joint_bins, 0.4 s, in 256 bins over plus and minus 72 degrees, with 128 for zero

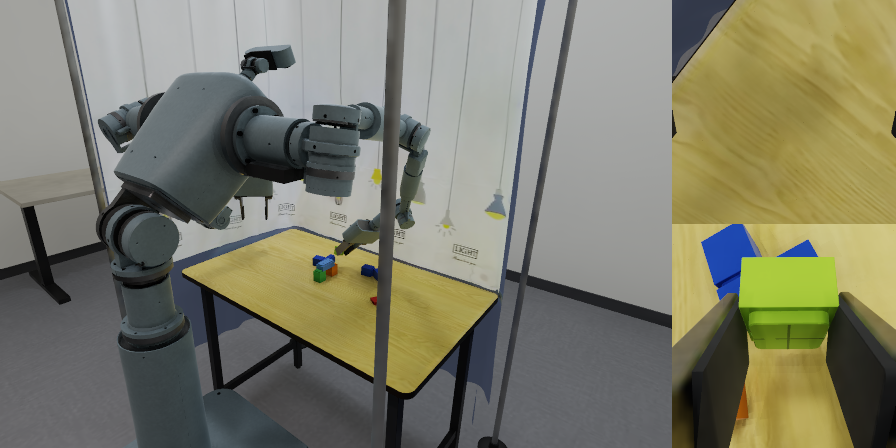R joints 36 103 -71 -47 -139 39 -98, 534 27 71, -11 70 -71, 95 -15 -29, 31. L joints -156 -98 93 -111 10 132 -42, 448 423 145, -1 1 -100, 68 -74 -1, 88. Camera -547 -847 686, 72 60 -34, 64 -77 0

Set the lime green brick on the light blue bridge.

139 129 127 104 152 117 181 71 128 128 128 128 128 128 128 252
